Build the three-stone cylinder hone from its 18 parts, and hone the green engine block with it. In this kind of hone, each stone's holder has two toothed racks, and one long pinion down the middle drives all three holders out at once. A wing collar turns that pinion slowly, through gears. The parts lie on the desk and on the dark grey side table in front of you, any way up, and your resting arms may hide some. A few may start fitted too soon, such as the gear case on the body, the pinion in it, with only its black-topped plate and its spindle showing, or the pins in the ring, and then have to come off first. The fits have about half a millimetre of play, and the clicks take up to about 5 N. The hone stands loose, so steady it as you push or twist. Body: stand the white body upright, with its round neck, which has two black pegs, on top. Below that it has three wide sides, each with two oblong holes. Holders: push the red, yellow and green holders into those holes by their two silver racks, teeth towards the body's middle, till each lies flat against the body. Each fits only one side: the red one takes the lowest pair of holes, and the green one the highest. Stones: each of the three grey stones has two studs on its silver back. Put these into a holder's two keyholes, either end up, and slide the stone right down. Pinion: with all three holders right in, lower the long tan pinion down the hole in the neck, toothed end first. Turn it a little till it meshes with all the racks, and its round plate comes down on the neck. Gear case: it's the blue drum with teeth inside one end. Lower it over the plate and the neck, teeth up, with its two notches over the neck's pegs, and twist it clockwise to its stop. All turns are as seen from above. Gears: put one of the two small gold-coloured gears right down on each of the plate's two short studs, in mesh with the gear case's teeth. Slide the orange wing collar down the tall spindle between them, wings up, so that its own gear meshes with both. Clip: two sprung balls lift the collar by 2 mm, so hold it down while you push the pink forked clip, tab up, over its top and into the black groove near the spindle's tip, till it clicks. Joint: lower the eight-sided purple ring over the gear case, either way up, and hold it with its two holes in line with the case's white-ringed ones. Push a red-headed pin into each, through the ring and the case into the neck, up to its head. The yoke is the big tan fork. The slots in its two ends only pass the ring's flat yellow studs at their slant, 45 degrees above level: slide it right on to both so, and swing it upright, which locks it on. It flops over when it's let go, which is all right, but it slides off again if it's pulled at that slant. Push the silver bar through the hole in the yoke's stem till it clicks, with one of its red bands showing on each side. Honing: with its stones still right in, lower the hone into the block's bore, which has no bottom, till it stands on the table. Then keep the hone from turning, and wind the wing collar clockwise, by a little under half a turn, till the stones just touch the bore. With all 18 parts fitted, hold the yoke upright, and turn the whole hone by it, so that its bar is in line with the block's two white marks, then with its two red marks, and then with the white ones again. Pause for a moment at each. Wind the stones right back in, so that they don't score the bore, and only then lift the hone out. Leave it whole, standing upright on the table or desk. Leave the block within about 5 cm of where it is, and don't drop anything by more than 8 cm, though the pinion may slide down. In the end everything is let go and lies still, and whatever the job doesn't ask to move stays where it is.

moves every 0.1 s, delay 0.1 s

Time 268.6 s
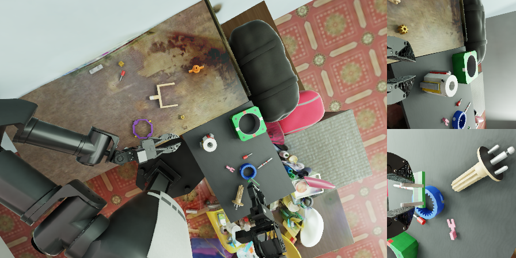C596 R572684165507588546428472564039e567565074 L485681219586549516519499402023e371595240

R478495520505488512490
R477494518505489513490
R478492516505490514490
R477491514505490515490
R478490513505491515490
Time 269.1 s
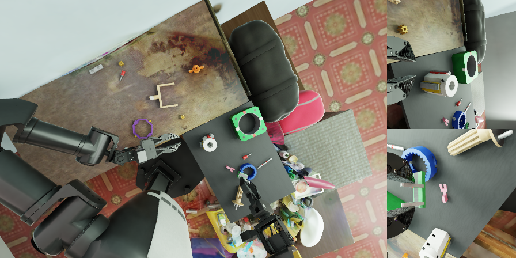C596 R558680174474581553427448544039e571569079 L485681219586549516519499402023e371595240

R478489511504492515490
R479487509504493516490
R480486508504494516490e507508515
R482486507504495516490e507509515
R483485507505495517490
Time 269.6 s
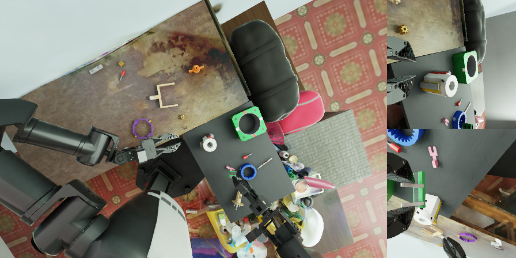C596 R545673179445563554441424529039e575571087 L485681219586549516519499402023e371595240

R486486506504496517490
R488488505503497517490
R490489505504497517490
R492491504504498518490
R495495502502498514490
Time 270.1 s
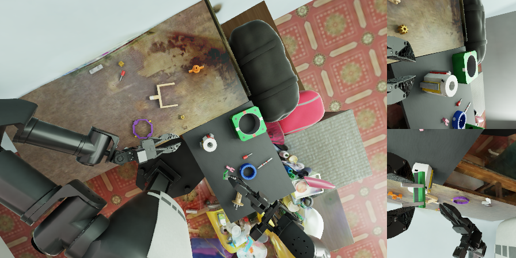C596 R537664182424536554468407517039e578575096 L485681219586549516519499402023e371595240

R496498501501499509490
R498499502501500504490
hold
hold
hold
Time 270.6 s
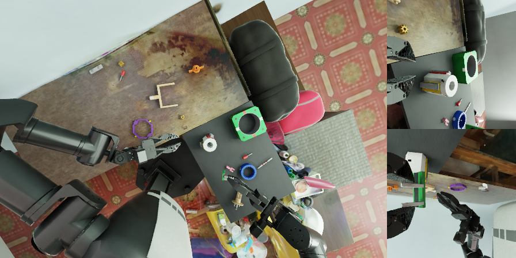C596 R536662183420526554479403515039e579579101 L485681219586549516519499402023e370596239

hold
L502500499e498504498
L508499498499499498500e495512495
L517497493497499496500e492525490
L527494488496500495500e492536487
L537489480496502493500e497546487
L547482470495505491500e505553489
